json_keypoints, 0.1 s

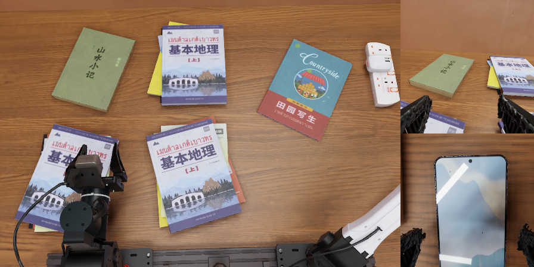R 403 -619 33, 33 1 -94, 1 -100 -1, 89. L 245 251 178, 99 1 -12, 2 -100 5, 63. Camera 32 35 897, 32 -1 -95, -3 -100 0
{"right": {"points": [363.1, -620.8, 146.7, 402.1, -564.6, 34.1, 403.4, -673.5, 32.9]}, "left": {"points": [126.1, 249.9, 193.1, 245.8, 209.5, 180.6, 244.6, 292.2, 176.1]}}

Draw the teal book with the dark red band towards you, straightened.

{"right": {"points": [361.9, -620.0, 196.2, 403.2, -565.4, 83.6, 404.3, -674.5, 83.9]}, "left": {"points": [135.3, 241.3, 231.3, 251.1, 192.7, 213.5, 255.3, 274.6, 207.1]}}
